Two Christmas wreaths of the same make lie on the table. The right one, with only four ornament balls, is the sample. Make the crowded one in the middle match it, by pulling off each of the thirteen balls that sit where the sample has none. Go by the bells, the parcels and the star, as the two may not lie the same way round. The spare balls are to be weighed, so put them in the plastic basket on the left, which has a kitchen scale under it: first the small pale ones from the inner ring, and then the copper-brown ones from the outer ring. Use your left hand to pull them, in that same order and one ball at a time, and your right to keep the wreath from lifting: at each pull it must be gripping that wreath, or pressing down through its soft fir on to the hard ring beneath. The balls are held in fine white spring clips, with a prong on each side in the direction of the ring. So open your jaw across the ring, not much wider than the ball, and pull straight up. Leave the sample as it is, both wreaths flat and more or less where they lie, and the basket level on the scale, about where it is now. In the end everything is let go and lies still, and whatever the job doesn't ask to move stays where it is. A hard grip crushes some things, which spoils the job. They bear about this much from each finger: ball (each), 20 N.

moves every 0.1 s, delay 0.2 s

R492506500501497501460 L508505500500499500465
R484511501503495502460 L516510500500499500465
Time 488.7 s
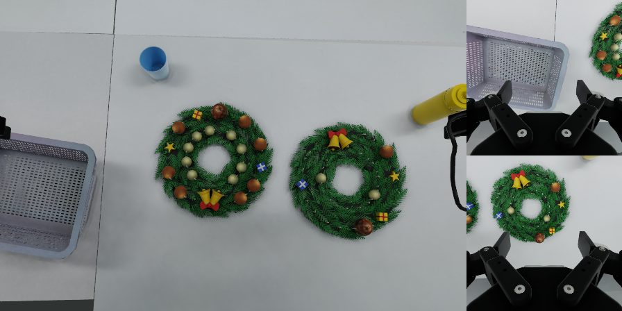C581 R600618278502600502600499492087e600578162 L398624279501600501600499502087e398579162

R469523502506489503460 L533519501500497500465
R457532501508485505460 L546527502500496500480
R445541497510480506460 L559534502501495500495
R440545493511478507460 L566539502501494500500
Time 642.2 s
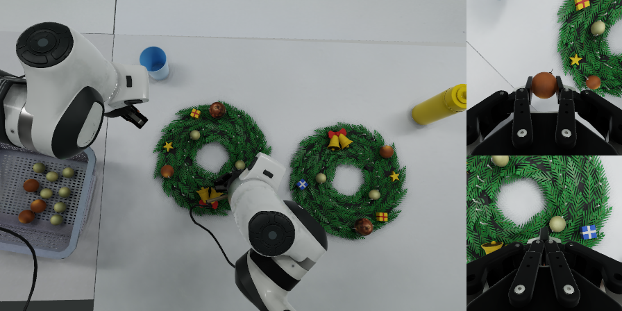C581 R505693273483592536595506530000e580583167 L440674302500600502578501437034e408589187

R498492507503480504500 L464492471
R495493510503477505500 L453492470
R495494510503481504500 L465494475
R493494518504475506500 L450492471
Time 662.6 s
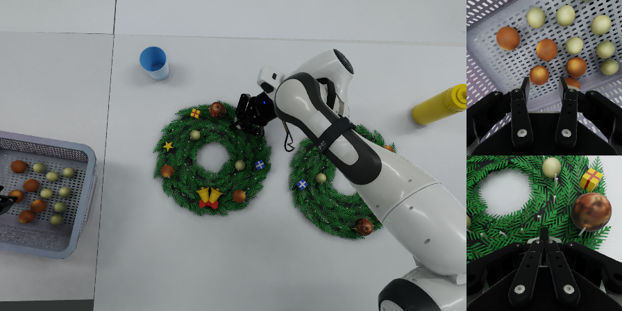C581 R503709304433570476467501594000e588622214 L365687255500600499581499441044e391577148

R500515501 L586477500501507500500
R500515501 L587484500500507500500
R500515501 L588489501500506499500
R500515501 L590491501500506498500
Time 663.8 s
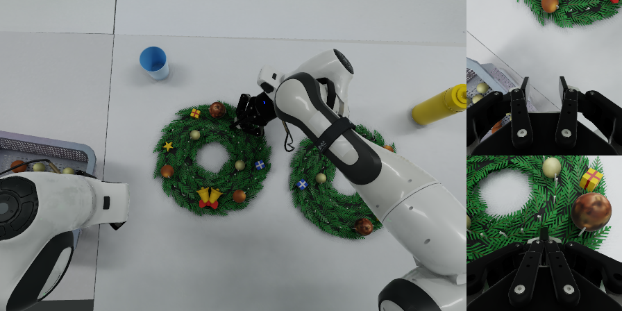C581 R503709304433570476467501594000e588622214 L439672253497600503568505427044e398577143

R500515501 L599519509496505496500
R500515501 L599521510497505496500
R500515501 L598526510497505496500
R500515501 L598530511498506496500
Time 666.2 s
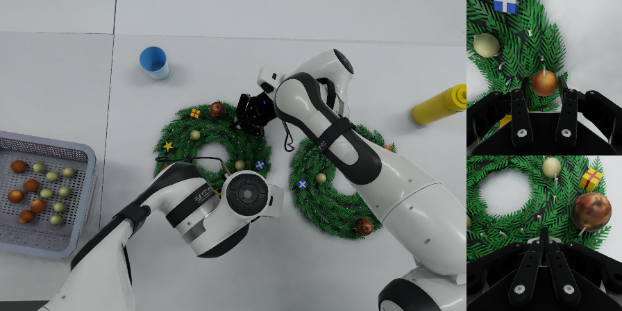C581 R503709304433570476467501594000e588622214 L508708255499600500555500416044e426592184

R500515501 L500498500
R500515501 L499497500
R500515501 L499497500
R500515501 L500497500
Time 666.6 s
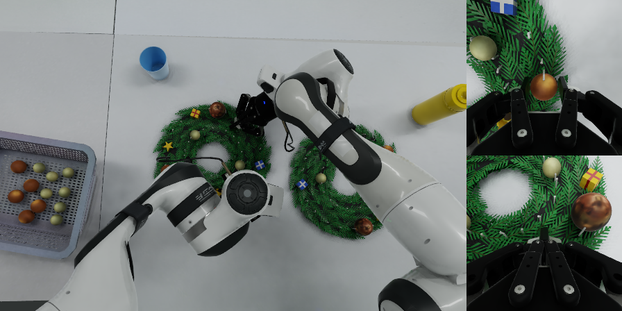C581 R503709304433570476467501594000e588622214 L508709255500600500555500416044e426593184

R500515501 L500497499
R500515501 L500497499
R500515501 L500497499
R500515501 L500497499
R500515501 L500497499
R500515501 L500498499
R500515501
R500515501
R500515501
R500515501
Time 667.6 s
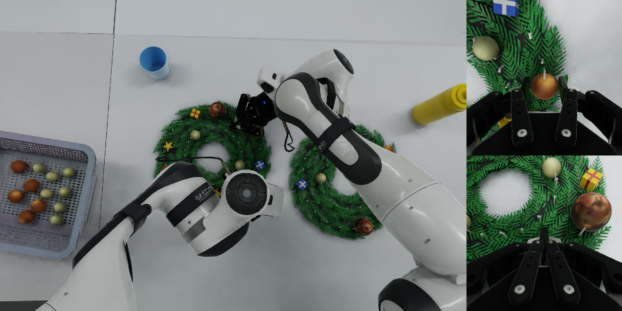C581 R503709304433570476467501594000e588622214 L508708255500600500555500417044e426592184

R500515501
R500515501
R500515501
R500515501
R500515501
R500515501 L499500498500500501490
R500515501 L499500499500500500490
R500515501 L500500499500500500490
R500515501
R500515501
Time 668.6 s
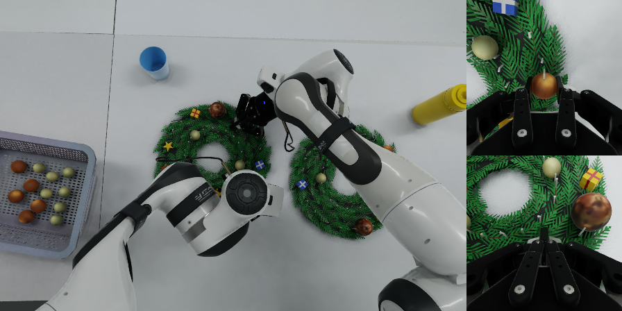C581 R503709304433570476467501594000e588622214 L508708255500600500555500416034e426592184

R500515501
R500515501
R500515501
R500515501
R500515501
R500515501 L500498499
R500515501 L500495499
R500515501 L500491499
R500515501 L500486499
R500515501 L500477499
R500515501 L500469499
R500515501 L500458499
R500516501 L501450500
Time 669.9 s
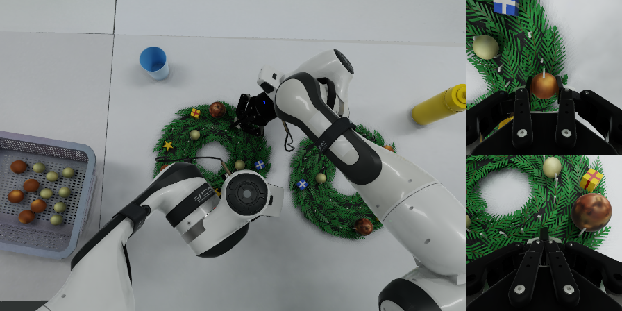C581 R503709304433570476467501594000e588622214 L508707255500600500555500416034e425592183

R500515500 L503460502
R500515500 L503475502
R500515500 L504491502
R500515500 L505500502
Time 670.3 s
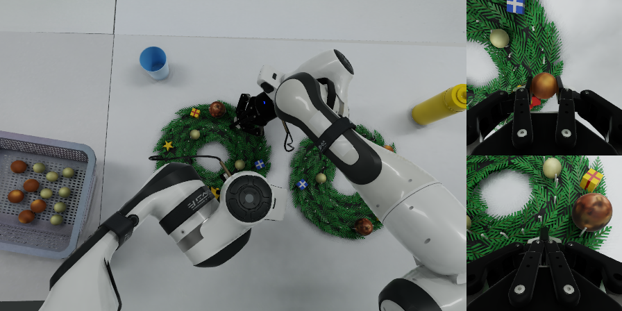C581 R503709305433570476467501594000e588623214 L507694255499600502555502417034e423588179

R500515500 L505502502
R500515500 L505502502
R500515500 L505502503
R500515500 L505502503
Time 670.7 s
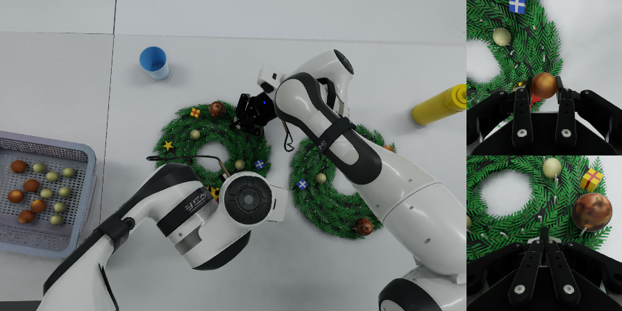C581 R503709305433570476467501594000e588623214 L507693254499600501556502417034e423588178

R500515500 L505501503
R500515500 L504501502
R500515500 L503500502
R500515500
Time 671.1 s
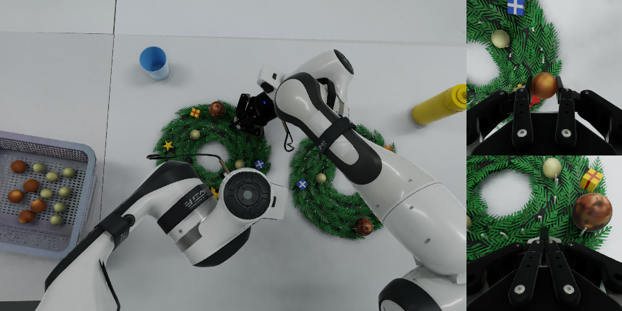C581 R503709305433570476467501594000e588623214 L508693255500600500555500417034e423588179

R500515500
R500515500
R500515500
R500515500
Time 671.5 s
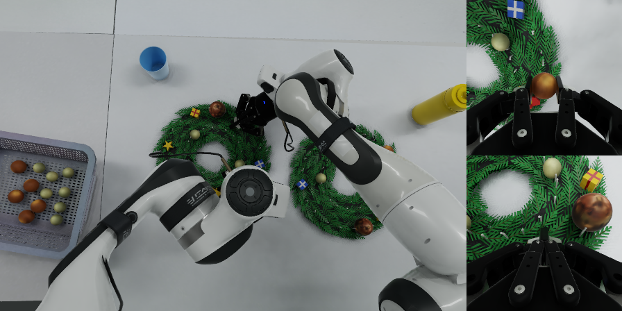C581 R503709305433570476467501594000e588623214 L508693255500600500555500416034e423589180

R500515500 L498500499
R500515500 L498500499
R500515500 L498500499
R500515500 L498500499
R500515500 L498500499
R500515500 L493493499
R500515500 L488485500
R500515500 L470477501500501500500
R500515500 L454470501
R500515500 L434468501501502500500
R500515500 L420470500
R500515500 L412474497502502501500
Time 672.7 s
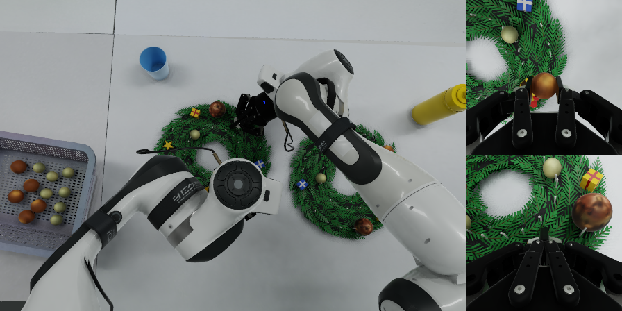C581 R503709305433570476467501594000e588623214 L502689257500600498554499416034e420587177

R500515500 L409477495
R500515500 L410481494502502500500
R500515500 L412483494
R501515500 L413486494501502499500
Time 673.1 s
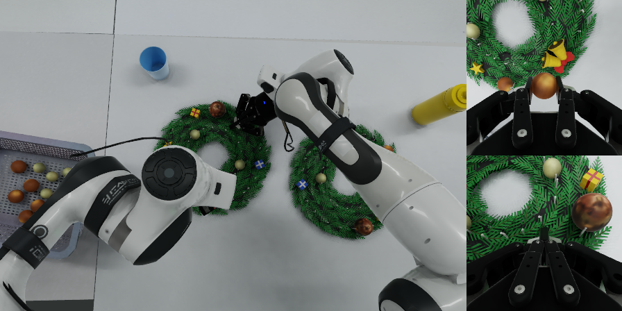C581 R503709305433570476467501594000e588623214 L478681260499600499552499414034e411581168

R500515500 L414488495
R500515500 L415489495501502500500
R500515500 L416490496
R500515500 L416492496501502499500
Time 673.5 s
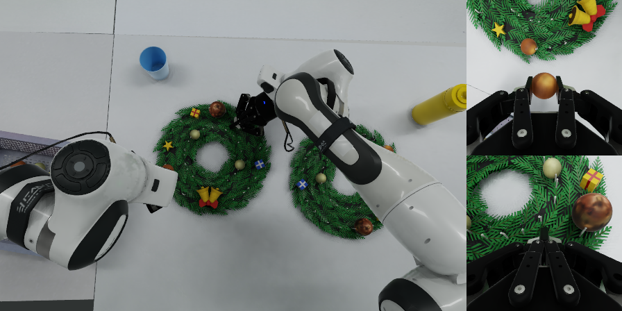C581 R503709305433570476467501594000e588623214 L452677262499600499550499413034e404578158

R500515500 L416493496501502499500
R500515500 L416495497501502500500
R500515500 L416496497502502500500
R500515500 L417498498502503501500
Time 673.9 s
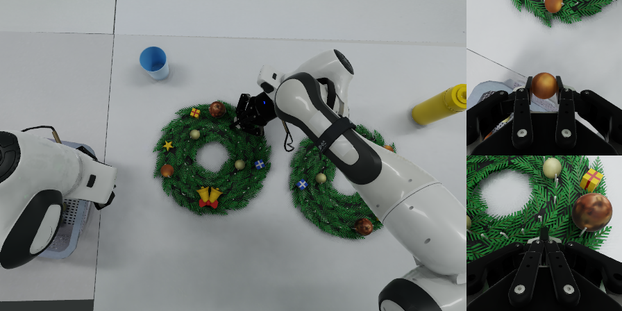C581 R503709305433570476467501594000e588623214 L427674263500600499548499412034e399577152

R500515500 L416499498502503501500
R500515500 L415502499502503502500
R500515500 L414504499502503503500
R500515500 L414508500502503503500
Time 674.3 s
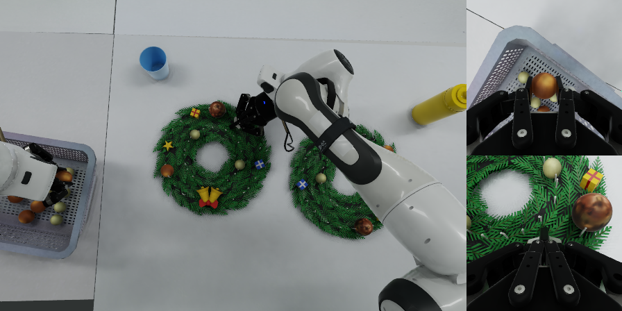C581 R503709305433570476467501594000e588623214 L403674265503600499546498411034e396577149

R500515500 L414512503502503504500
R500515500 L415519506502503504500
R500515500 L416526510501503504500
R500515500 L423537512501503504500
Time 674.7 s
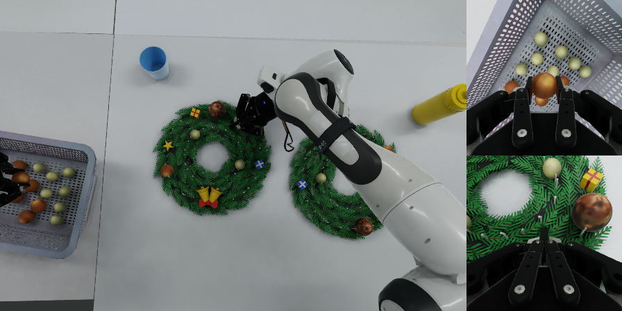C581 R503709305433570476467501594000e588623214 L378675264504600499543498410034e393577150

R500515500 L429544513500502504500
R500515500 L449549514500502504500
R501515500 L466550513500502503500
R500515500 L483543513
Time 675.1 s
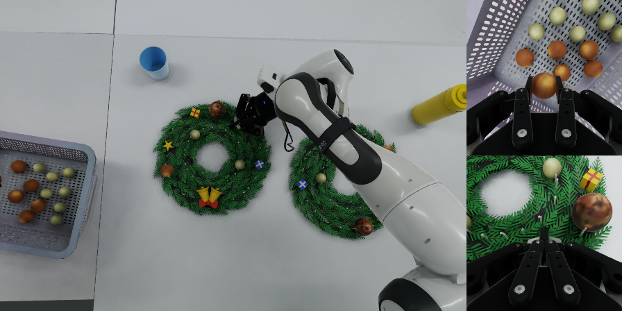C581 R503709305433570476467501594000e588623214 L356685264502600500541499409034e391578157

R500515500 L491536511
R500515500 L494527508
R500515500 L496521506
R500515500 L496514504503499501508
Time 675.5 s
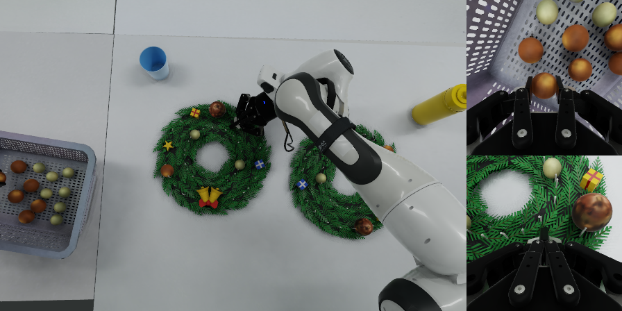C581 R503709305433570476467501594000e588623214 L351697266501600498540498408034e390580166

R500515500 L497509503503499501508
R500515500 L497506503503499501508
R500515500 L497504503
R500515500 L497504503
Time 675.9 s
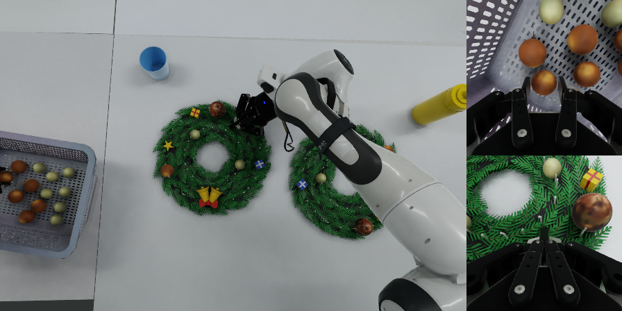C581 R503709305433570476467501594000e588623214 L351701267500600498540498408042e390581169

R500515500 L497504502
R501515500 L498504501
R500515500 L499503500
R500515500
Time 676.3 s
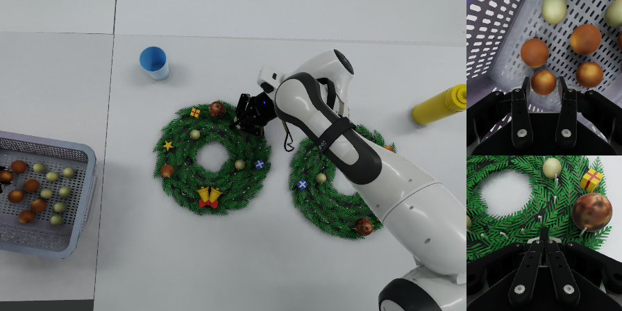C581 R503709305433570476467501594000e588623214 L350701267500600500540500408042e390581169

R500515500
R501515500
R500515500
R500515500
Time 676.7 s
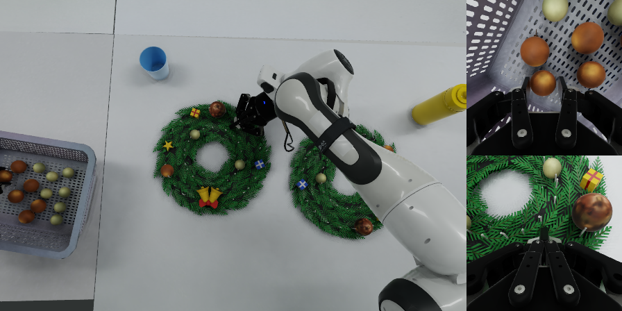C581 R503709305433570476467501594000e588623214 L350702267500600500540501409042e390581169

R500515500
R500515500
R500515500
R500515500
R500515500
R500515500
R500506500 L500493500
R500497500 L500487500
R501483500 L500473500
R501470500 L500460500
R505450501 L501440498
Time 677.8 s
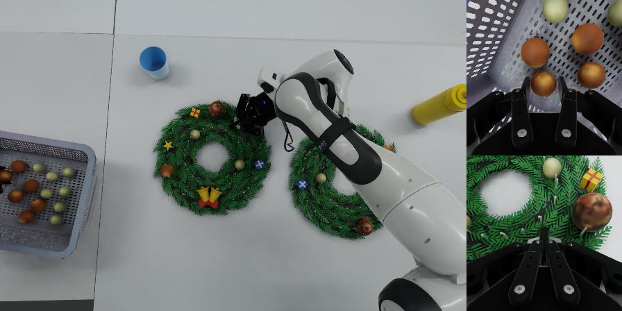C581 R503709305433570476467501594000e588622214 L350702268500600501540501408042e390581169

R509433502 L500426495
R520426504499500499540 L499418494
R530426506499501498540 L497415492
R539435508498501498540 L496419491497500503540
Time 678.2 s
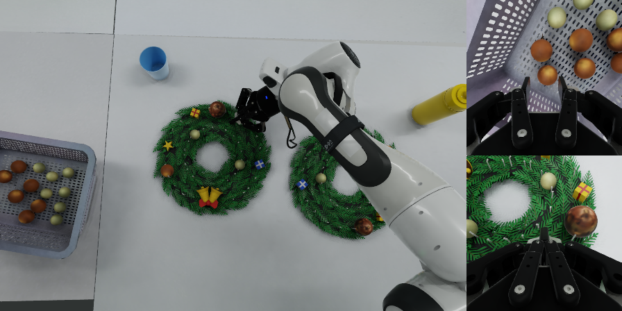C581 R503699306432570477467499594001e589619213 L351688269502600502540501408042e390579164

R544445510498501498540 L496424492497499503540
R540458509498500498540 L496435493497499504540
R535469508498500498540 L495444494496499504533
R521480504498500498538 L495464494496498505522
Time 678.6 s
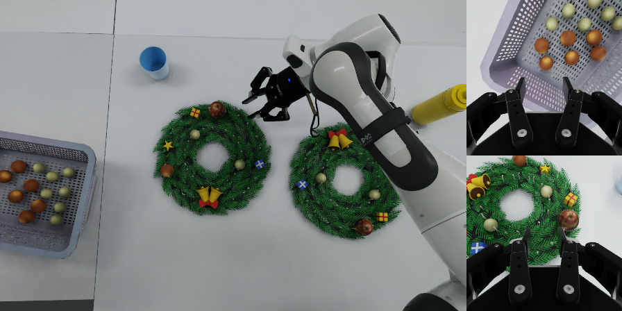C581 R514681310432570478467498594043e593614210 L351665269504600503539501408060e390578156

R509488501498501498526 L495479494496498505510
R502492498498500498514 L495490493496498505500
R499494497498500497500 L495495492496498504500
R498494497498500497500 L495495492496498504500
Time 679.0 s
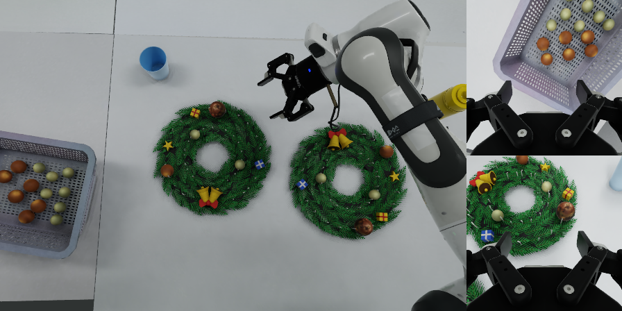C581 R522676312432570478467498594085e596614210 L351654269504600503539502408087e390578155

R498494498498500498500 L495495492496498504500
R498494499 L496495494497499504500
R499496500 L497495497
L498497498
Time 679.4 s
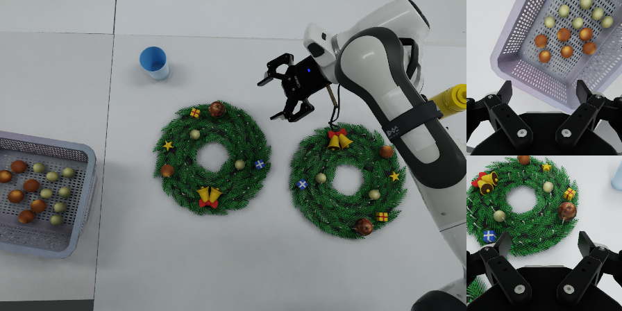C581 R521676311433570477467499594087e596614210 L351654268502600501540500408087e390578155

L498499499
R501502501 L498500499
R500502501
hold
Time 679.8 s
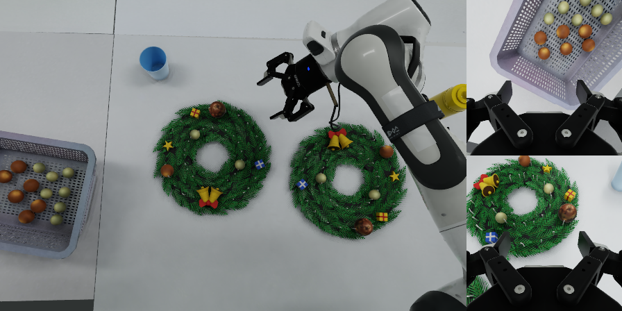C581 R521675311433571477467500594087e595614210 L350653268500600500540500408087e391578155

hold
hold
hold
hold
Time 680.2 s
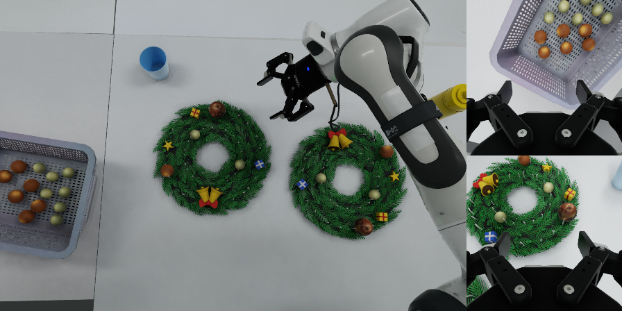C581 R521675311433571476467500594087e595614211 L350653267499600500540500408087e391578155

hold
hold
hold
hold
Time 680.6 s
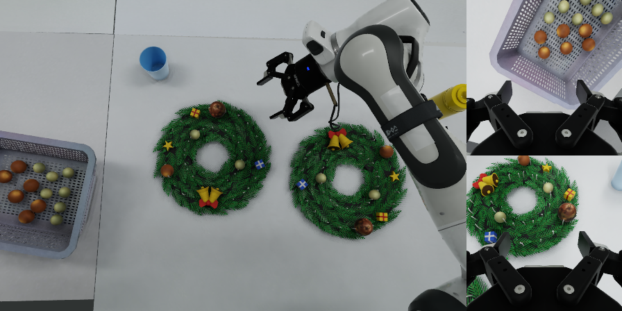C581 R521675311433571477467500594087e595614211 L350653267499600500540500408087e391578155

hold
hold
hold
hold
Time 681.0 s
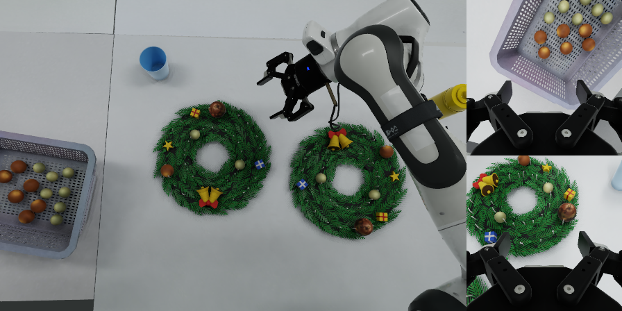C581 R521675311433571477467500594087e595614211 L350653267499600500540500408087e391578155

hold
hold
hold
hold
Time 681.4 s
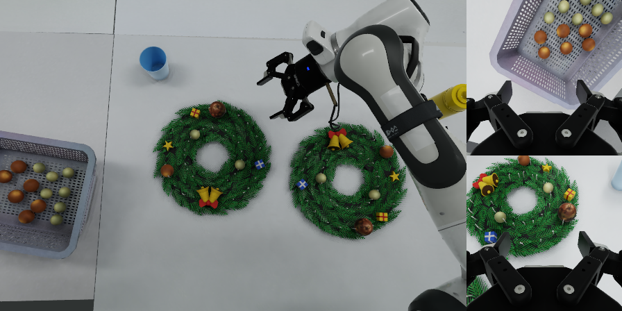C581 R521675311433571477467500594087e595614211 L350653267499600500540500408087e391578155

done
